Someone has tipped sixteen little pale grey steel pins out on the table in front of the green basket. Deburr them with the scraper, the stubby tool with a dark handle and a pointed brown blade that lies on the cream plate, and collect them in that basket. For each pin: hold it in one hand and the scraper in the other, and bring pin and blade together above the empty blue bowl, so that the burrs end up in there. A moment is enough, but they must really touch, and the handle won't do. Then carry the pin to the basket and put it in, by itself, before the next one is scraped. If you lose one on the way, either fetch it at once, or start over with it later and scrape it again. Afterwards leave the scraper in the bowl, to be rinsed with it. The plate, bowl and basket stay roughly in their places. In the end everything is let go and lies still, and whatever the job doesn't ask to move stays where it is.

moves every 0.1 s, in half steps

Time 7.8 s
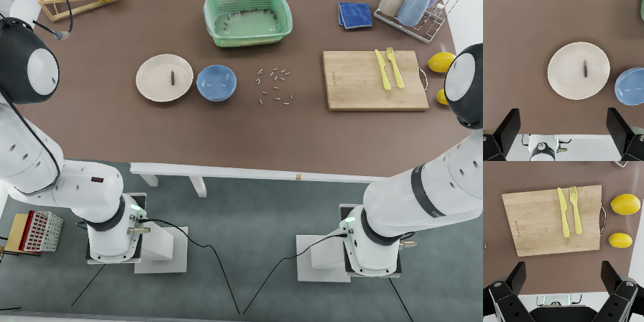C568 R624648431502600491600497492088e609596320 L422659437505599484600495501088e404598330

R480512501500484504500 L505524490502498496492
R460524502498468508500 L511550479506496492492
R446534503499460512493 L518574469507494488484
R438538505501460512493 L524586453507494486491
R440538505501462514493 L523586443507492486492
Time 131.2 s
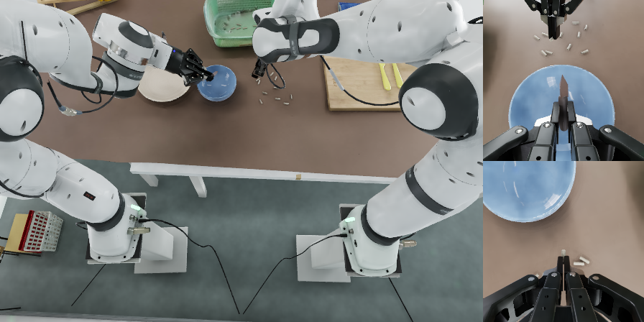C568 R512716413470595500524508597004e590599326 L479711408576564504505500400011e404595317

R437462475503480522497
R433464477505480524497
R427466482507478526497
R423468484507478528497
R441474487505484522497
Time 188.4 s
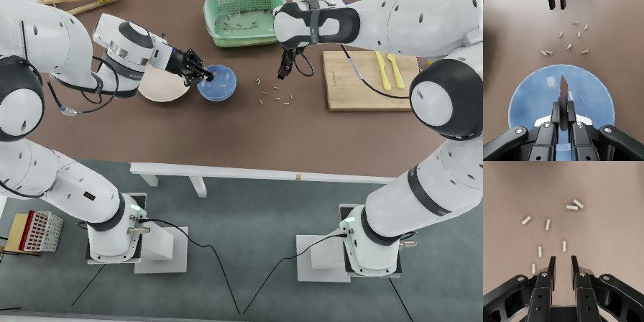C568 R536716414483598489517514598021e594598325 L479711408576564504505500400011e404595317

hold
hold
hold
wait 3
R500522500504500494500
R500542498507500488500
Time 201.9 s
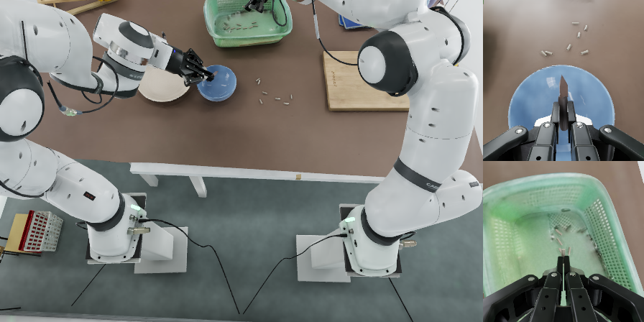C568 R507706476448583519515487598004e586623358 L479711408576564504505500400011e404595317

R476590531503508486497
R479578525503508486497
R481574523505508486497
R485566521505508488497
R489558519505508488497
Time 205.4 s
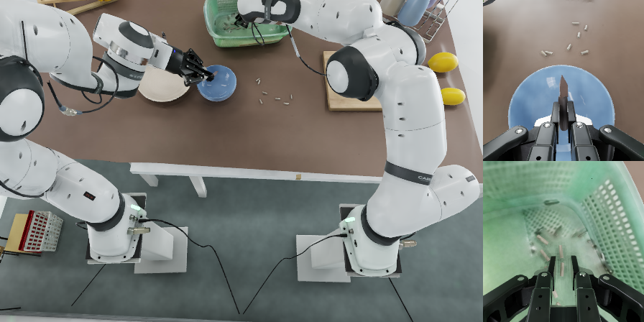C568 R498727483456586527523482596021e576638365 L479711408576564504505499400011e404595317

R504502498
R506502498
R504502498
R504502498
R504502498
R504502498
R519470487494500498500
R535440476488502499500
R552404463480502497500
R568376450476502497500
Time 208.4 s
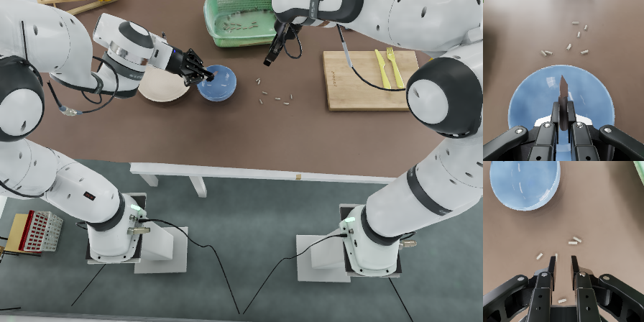C568 R524705416466593487530524592021e593599326 L479711408576564503505499400011e404595317

R509522433496502496500
R508524454500504492500
R506522466501502490500
R505522474503502488500
R503520476503502488500
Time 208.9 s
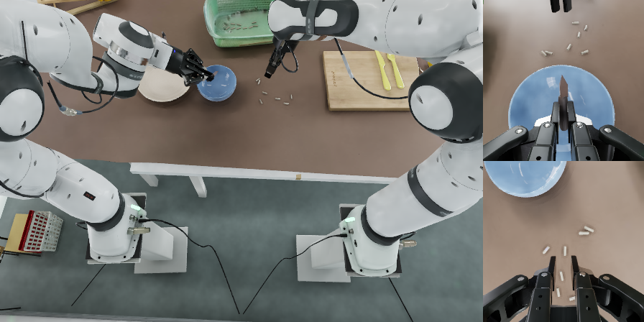C568 R525711411472595486534523591021e593598324 L479711408576564503505500400011e404595317

R501514480502502492500
R501514482501502490500
R503516486501500490500
R501518488503502488500
R499522488503502486500
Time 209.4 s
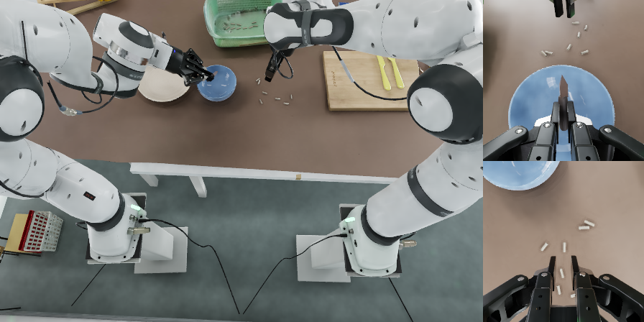C568 R526714409479597488538519591021e592598324 L479711408576564503505500400011e404595317

R497518488501500490500
R495512488
R498506492
R500502494
R500502494
R500502494
R500502494
R500502494
R500502494
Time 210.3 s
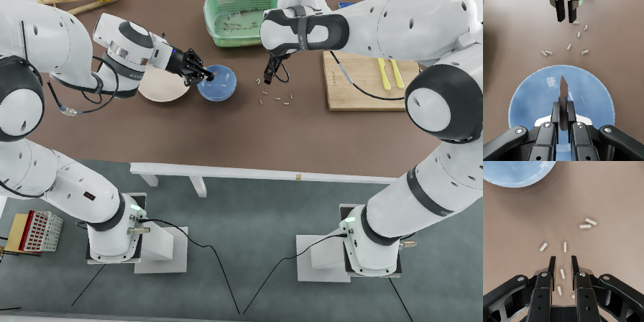C568 R525715408482598489538518591021e592598324 L479711408576564504505500400011e404595317

R500502496
hold
hold
hold
hold
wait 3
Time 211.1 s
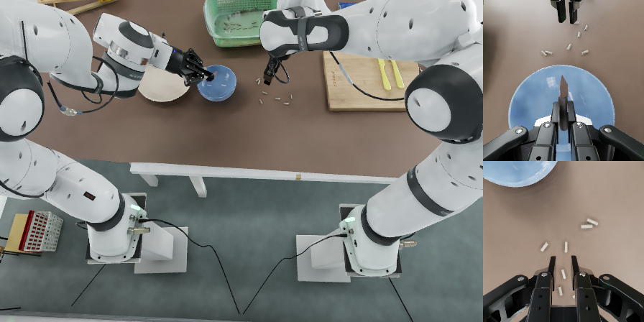C568 R525716408482598488538518591021e592598324 L479711408576564504505500400011e404595317

hold
hold
hold
R502520496506500494500
R502540494509500486500
R501554490511500481500
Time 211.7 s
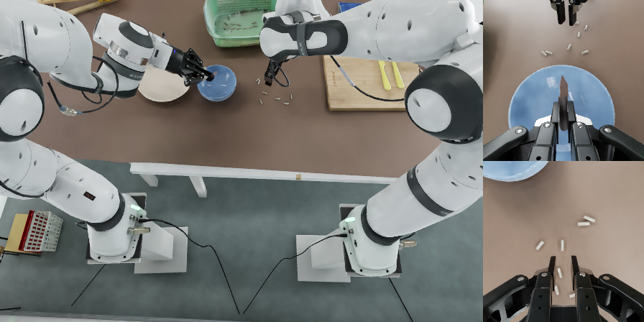C568 R526718408487599492538513591021e591598324 L479711408576564504505500400011e404595317

R495558486511500481500
R491550488509500486500
R492540492507502488500
R496532496507502488500
R498526500507502488500
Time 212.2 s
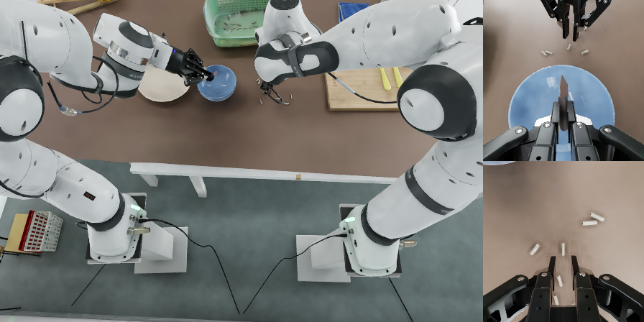C568 R526727406497600498538503592021e589600326 L479711408576564504505500400011e404595317

R496522500506502492500
R496522500504502494500
R498520502
R498518504
R498516504
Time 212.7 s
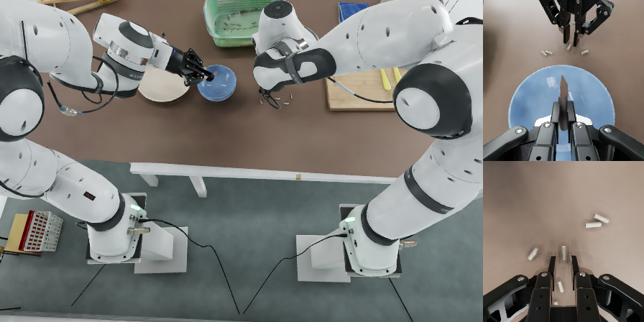C568 R526729406500600500538500592021e588600327 L479711408576564504505500400011e404595317

R498514504
R500512504
R500508504
R500506504
R500504504
R498504502
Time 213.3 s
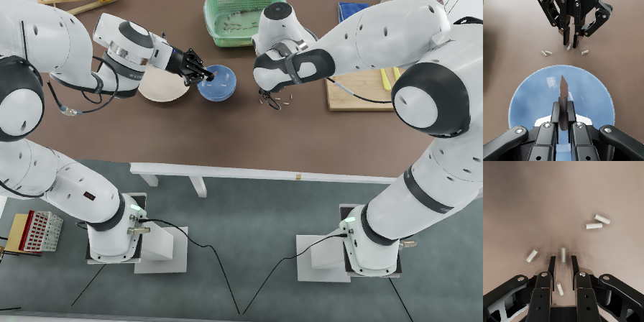C568 R526731406500600500538500592021e587601328 L479711408576564504505500400011e404595317

R498504502
R498504502
R498504502
R498504504
R498504502
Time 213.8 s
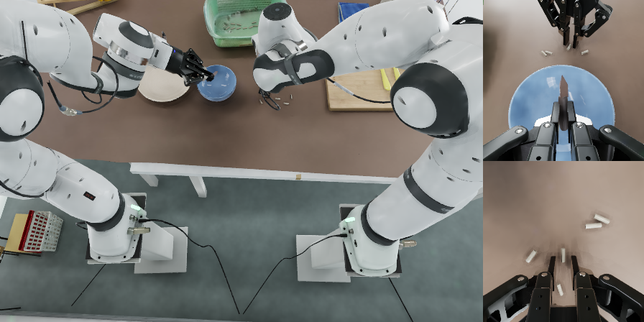C568 R526731406500600500539500592021e587601328 L479711408576564504505500400011e404595317

hold
hold
hold
R498502502500500500486
R498502502500500500486
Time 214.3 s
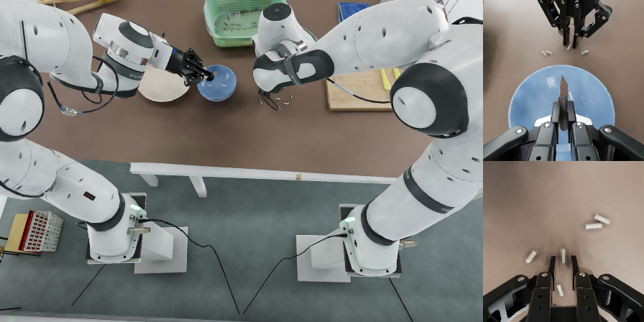C568 R526731406500600500539500592014e587601328 L479711408576564504505500400011e404595317

R498502502500500500480
R500502502500502500493
R500500502500502500494
hold
R500494502
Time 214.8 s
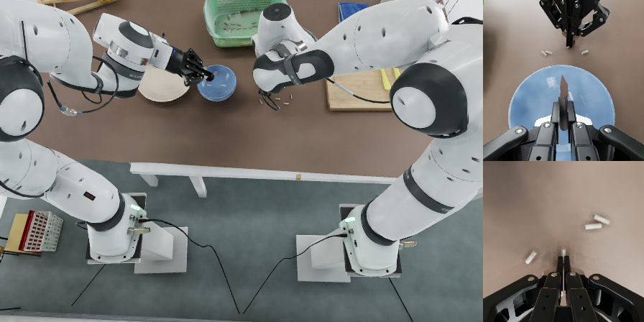C568 R526731406500600500540500592004e587601328 L479711408576564504505500400011e404595317

R500486502
R490464503499490514497
R480440503499480528497
R450412507500470540497
R432392507502468544497
R418400502504470542497
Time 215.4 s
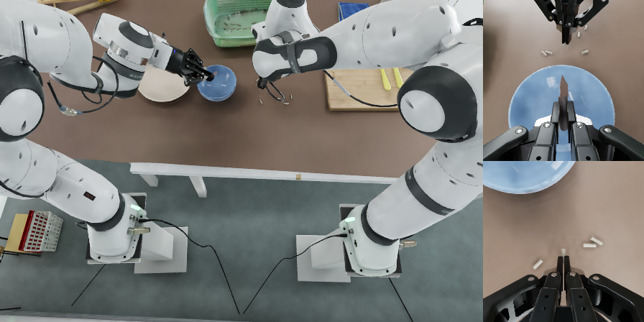C568 R518722408483598500527505596004e589599325 L479711408576564504505500400011e404595317

R410414501504472538497
R408434501504474534497
R404452501504474536497
R406466503504476536497
R414478504506478534497
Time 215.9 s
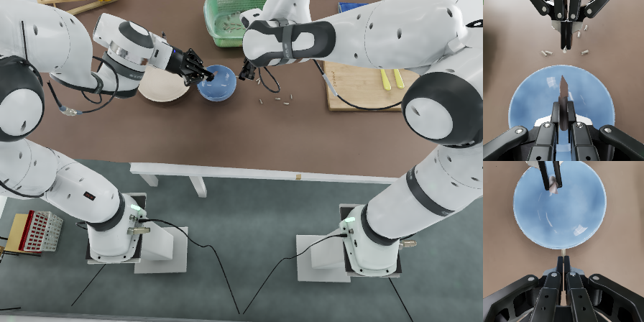C568 R502711408463593500511505599004e589599323 L479711408576564504505500400011e404595317

R424488506506478534497
R434492505506478534497
R444492505506480532497
R458490506505484526497
R464484506505488520497
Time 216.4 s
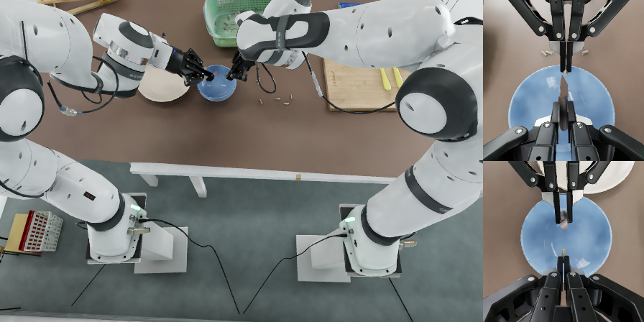C568 R493711408449586498499501600004e587600326 L479711408576564504505500400011e404595317

R466480506503492516497
R466476504503494514497
R470480504501494514497
R472480503501496512497
R470478504501496510497
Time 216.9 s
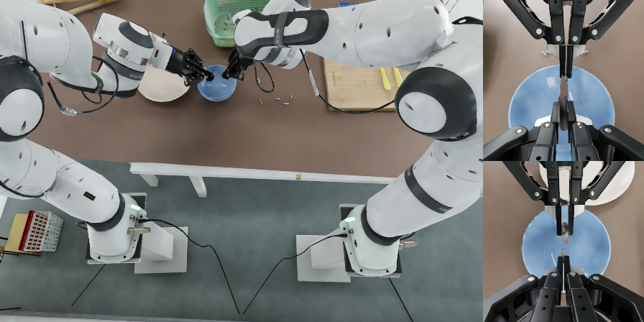C568 R489710408446584498497500600004e587600327 L479711408576564504505500400011e404595317

R474480503498498508497
R478484503498498508497
R482488503498498508497
R484490503498498506497
R484490503498498506497
R486488503498498506497
R486488503498498506497
R486488501498498506497
R486490501498498506497
R486490501498498506497
R486490501498498506497
R486490501498498506497
R486490501498498506497
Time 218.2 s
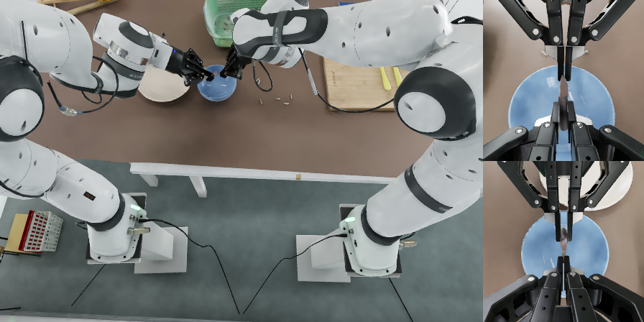C568 R488709408445583498496499600004e587601327 L479711408576564504505500400011e404595317

R488490501498498506497
R490492503498498506497
R492490500
R492490500
R492490500
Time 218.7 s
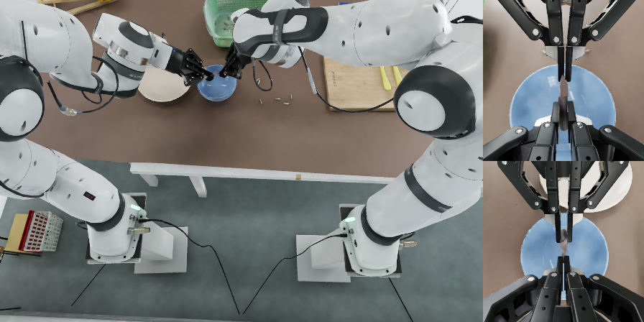C568 R487709408444583498496500600004e587601328 L479711408576565504505500400011e404595317

R492490500
R492490500
R492490500
R492490500
R492490498
R492492498 L500500496
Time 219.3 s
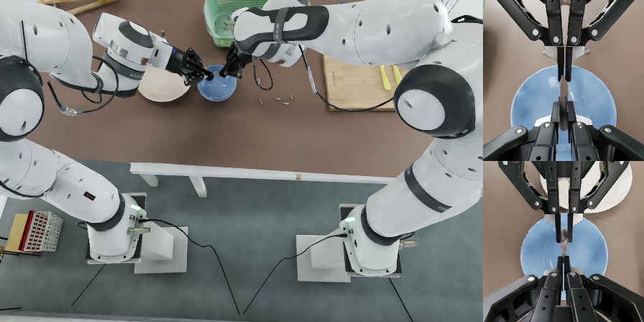C568 R487709409443582497496500600004e587601328 L479711409576565504505500400011e404595317

R492492498 L500502496
R492492498 L500502496
R492492498 L500502496
R510494509500506498497 L500502496
R529496521498512496497 L500502496
R546496546498518494497 L502502494
R564494569497522490497 L500502494
R559496563499518490497 L500504494
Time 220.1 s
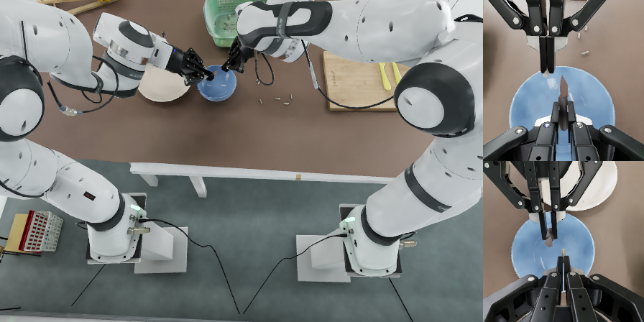C568 R490706415443582501502501600004e588601329 L480710408577564503505499400011e404595317

R559504565499516488497 L498504498
R557512565497514486497 L496504500
R560516573495514486497 L496502500
R562516583495514486497 L496502500
R565518589495514486497 L496502500
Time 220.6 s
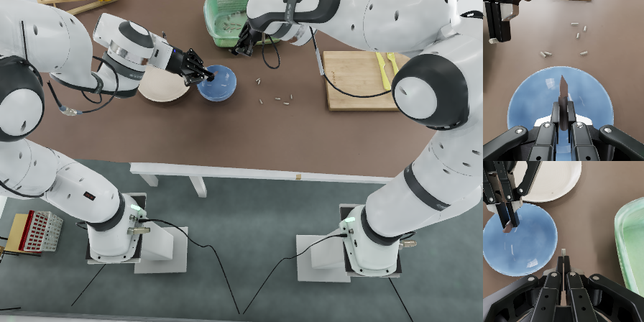C568 R497703427445583505509500600004e589602332 L480711408577564503505499400011e404595317

R563518589495514486497 L496502502
R561516589495514486497 L496502502
R559516589495516486497 L496502502
R559514587495516486497 L496502502
R561514587495516486497 L496502502
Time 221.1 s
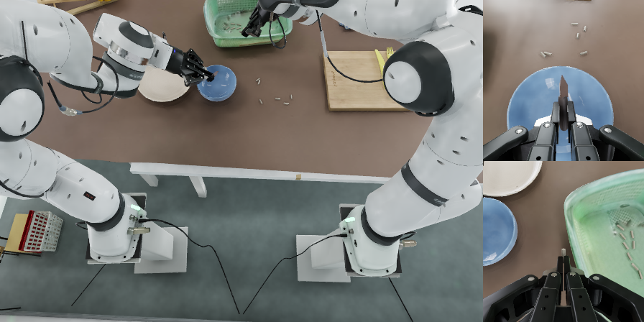C568 R506701445448585509519501598004e589606340 L480711408577564503505499400011e404595317

R561516587495516486497 L496502502
R561516589497516486497 L496502502
R559516589497516486497 L496500502
R559518591497516484497 L496500502
R559518591495516484497 L496500504
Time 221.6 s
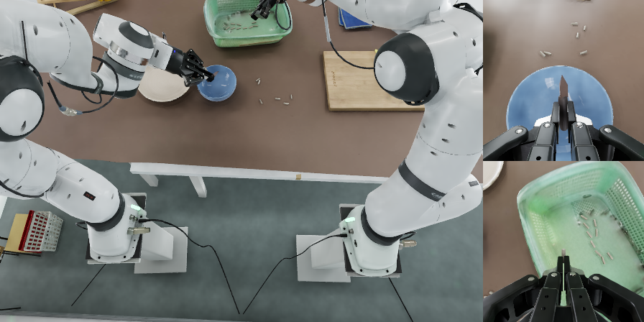C568 R514700462451586513527501596004e589612348 L480711408577564503505499400011e404595317

R549538590495516486497 L496500502
R539556590497516486497 L496500502
R530570585497516486497 L496500502
R511588568497516486497 L498500504
R499598552497516486497 L498500504
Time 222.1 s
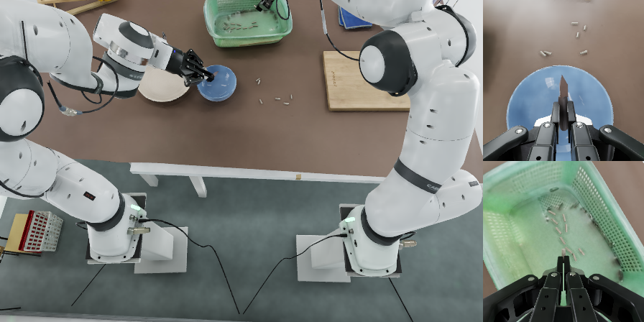C568 R517707476453587515535503594004e587622357 L479711408577564503505499400011e404595317

R490600541499516484497
R492580530501514484497
R493570524503514486497
R497558520503512486497
R503552518503512486497
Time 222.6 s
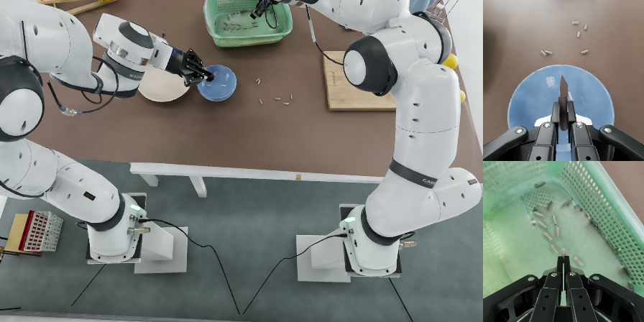C568 R513719481456588517541503591004e583630363 L479711408576564503505499400011e404595317

R507548516503512486497
R509546514503512486497
R509542514503512486497
R511540511503512486497
R511538511505512486497
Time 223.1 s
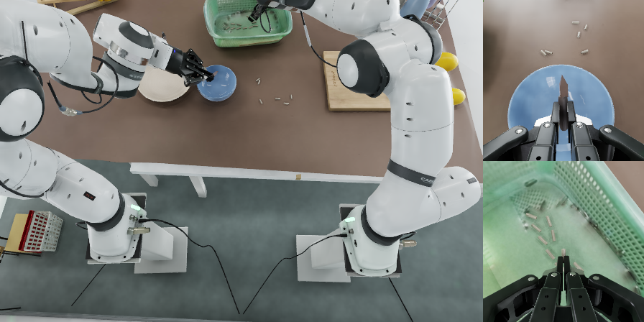C568 R511723482457588518545503589004e581634364 L479711408576564503505499400011e404595317

R510536509505512486497
R510534509505512486497
R512530507503510486517
R514524505503506486517
R518520505503504486517
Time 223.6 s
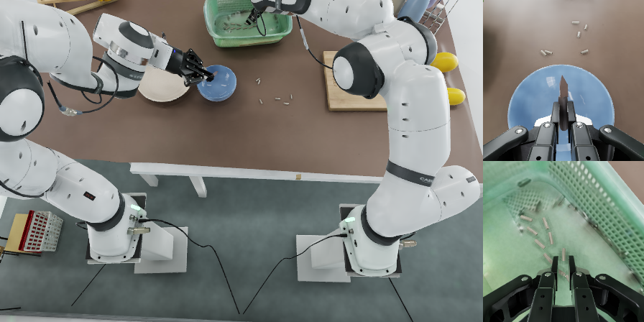C568 R510726483459589520549502587018e579635364 L479711408576564503505499400011e404595317

R518518505503504488506
R520518505503504488500
R518520503503504488500
R518520503503504488500
R518520503503504488500
R518520503503504488500
R518520503503504488500
R514518501503504490500
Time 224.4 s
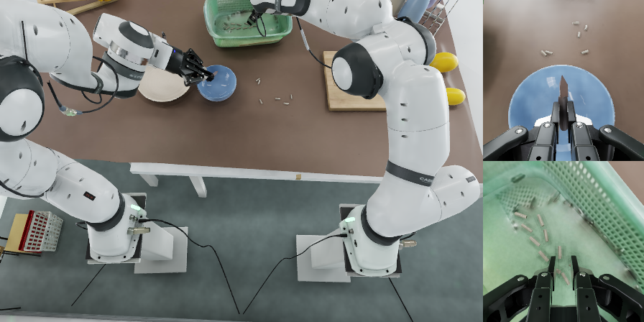C568 R511727484461590522550501587021e579635364 L479711408576564504505499400011e404595317

R508512500502502492500
R506506496
R506502496
R506498498
R506498498
R506498498
R506498498
R504498498
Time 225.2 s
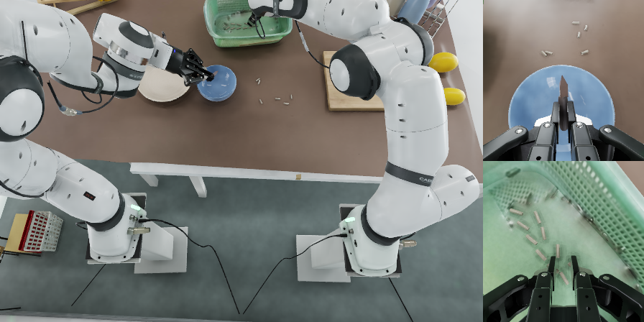C568 R512728484464591523551498586021e578636364 L479711408576564504505500400011e404595317

R504498496
R502498496
R502498496
R502498496
R502498496
R502498496
R502498496
R502498496
R515466487492504502500
R527434479484508507500
R542398468478510509500
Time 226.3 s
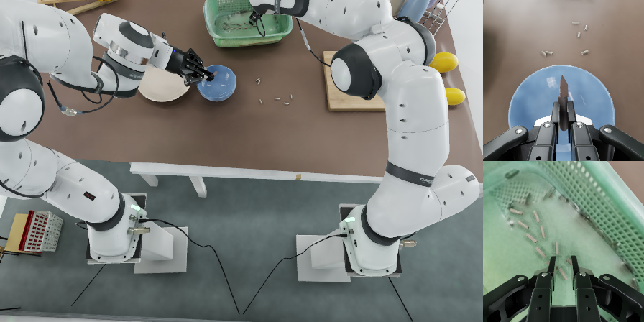C568 R514725483465591521553501585021e579634363 L479711408576564504505500400011e404595317

R552370459475510511500
R551366437473510513500
R544376416471510514500
R523418395473510513500
R506454382475508513500
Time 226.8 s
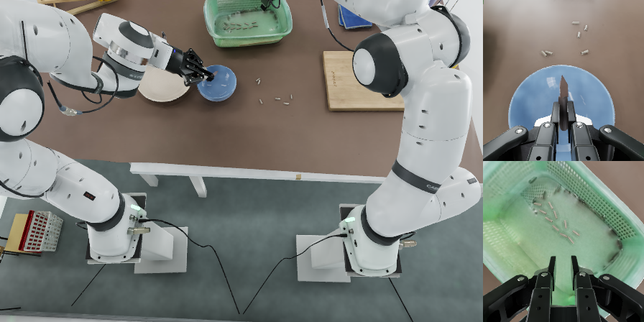C568 R523703474463592511559514579021e585621356 L479711408576564504505500400011e404595317

R496480378477506513500
R492494374479506513500
R492496374479508511500
R494494378479508511500
R494490380481508511500
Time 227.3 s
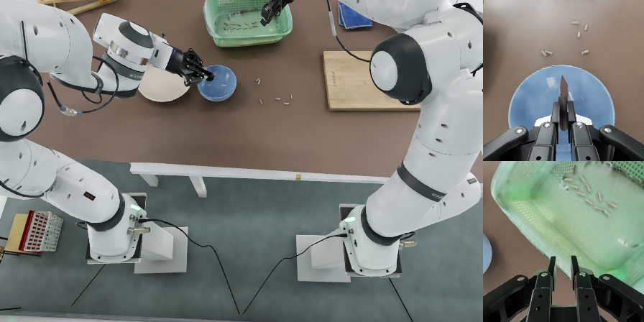C568 R522702455460592501562526574021e588611346 L479711408576564504505500400011e404595317

R492488380481508511500
R492488380481508511500
R492488380481508511500
R492488380481508511500
R492488380481508511500
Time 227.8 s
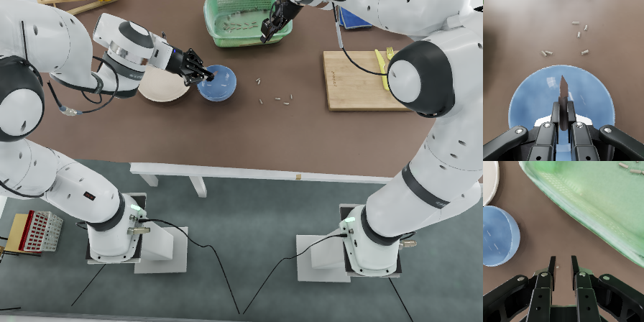C568 R522702437458590493565536567021e591604336 L479711408576564504505500400011e404595317

R492486380481508511500
R492486380481508511500
R490484382482508509500
R490486382482508509500
R490490382482508509500
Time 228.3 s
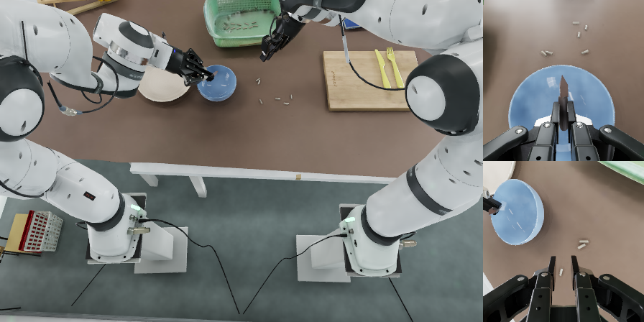C568 R521702418455588486568544559021e594599326 L479711408576564504505500400011e404595317

R490492384482508509500
R493510396486510501500
R492522412490510495500
R490528428493510490500
R492522454498508492500
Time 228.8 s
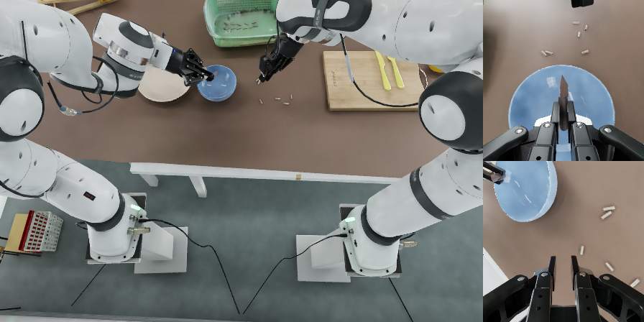C568 R520706402457588480573546551021e595596318 L479711408576564504505500400011e404595317

R497524472503508486500
R499524484505508482500
R499522488507508480500
R495520488507506482500
R495514490505504486500
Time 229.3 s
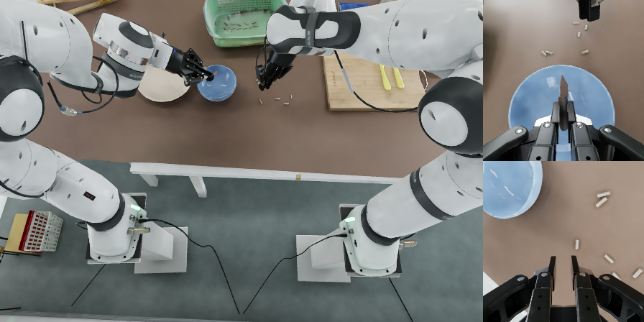C568 R521712399468593484581536547021e594596317 L479711408576564504505500400011e404595317

R496514494505504486500
R498514496505506484500
R496516498507506480500
R492520498507508478500
R488516499505506486500
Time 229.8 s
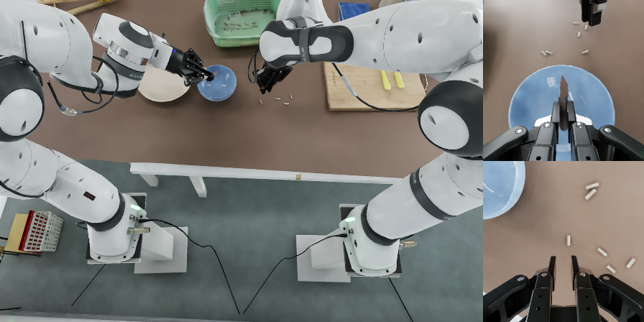C568 R522714397481597488587522544021e593596317 L479711408576564504505500400011e404595317

R486512501502502494500
R488508505
R492506508
R492504508
R492502508
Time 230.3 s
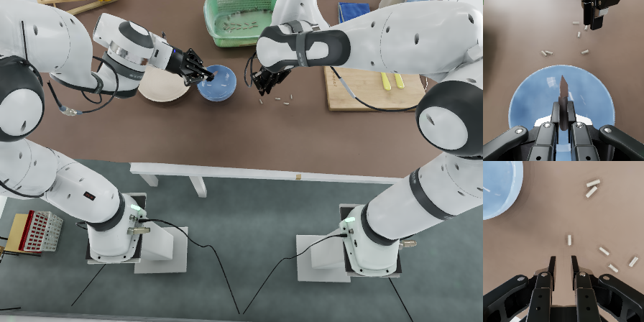C568 R521715397483598488588521544021e593596317 L479711408576564504505500400011e404595317

R492502508
R492500508
R492500506
R494500506
R494500506
R494500506
R494500506
R494498506
R494498506
R494500504
R496500504
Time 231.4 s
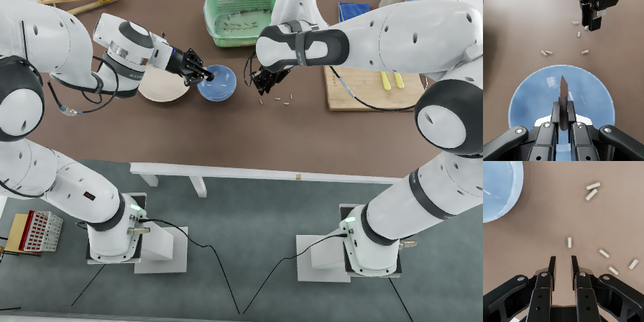C568 R521716397483598489588521544021e592596318 L479711408576564504505500400011e404595317

R496500502
R496500502
R496498502
R496498502
R496498502
R496500502
R496500502
R496500502
R498500504
R498500504
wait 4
R500520498506500494500
R502538496507500488500
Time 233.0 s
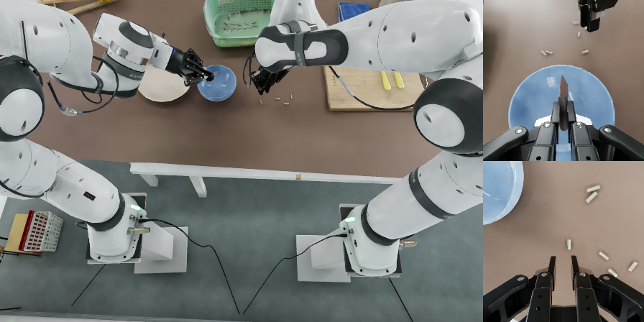C568 R521716398484598490587519545021e592597319 L479711408576564504505500400011e404595317

R500542492507500488500
R499546486507502488500
R501542486507502490500
R503536486507502490500
R503528484505502490500
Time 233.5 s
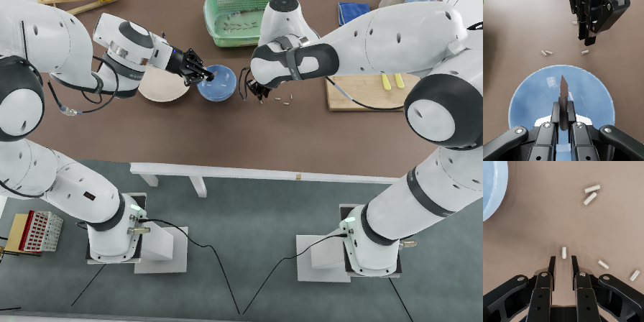C568 R521724398492599494588510546021e590598322 L479711408576564504505500400011e404595317

R503520486506504492500
R501518486506504492500
R503518488508504492500
R503520486507502490500
R503520486507502490500
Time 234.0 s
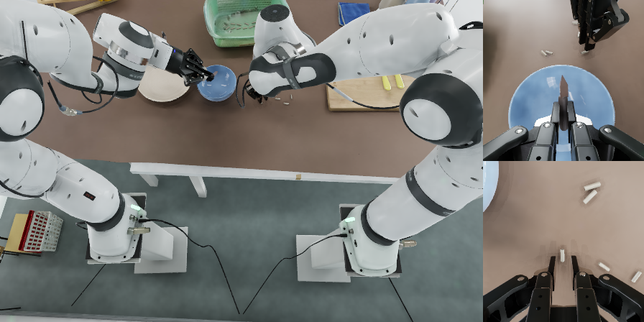C568 R521727398498600498589503546021e588599323 L479711408576564504505500400011e404595317

R503516486506502494500
R501510488
R503506490
R506502492
R506502492
R506502492
R506502492
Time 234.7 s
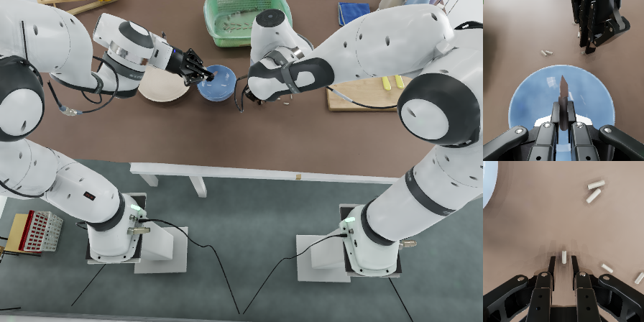C568 R520729397499600500589501546021e587599323 L479711408576564504505500400011e404595317

R506502492
R506502492
R506500494
R506496496
R506494498
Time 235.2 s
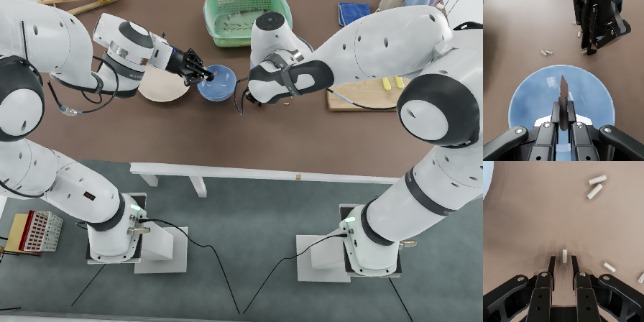C568 R520730396500600500589500546021e587599323 L479711408576564504505500400011e404595317

R504492498
R504492498
R504492498
R504492498
R504492498
R504492498
R502494498
R502496498
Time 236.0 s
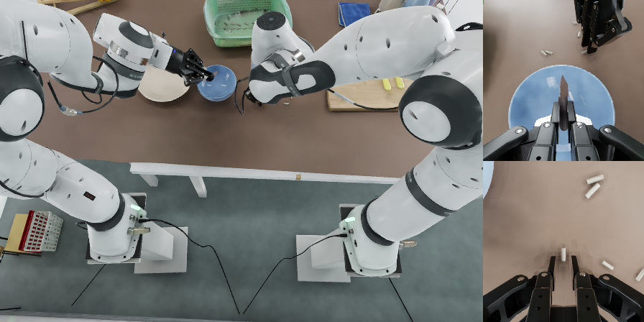C568 R521729396500600500589500545021e588599323 L479711408576564504505500400011e404595317

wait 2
R500506500
R500508500
R498512500
R498514502
R496516502
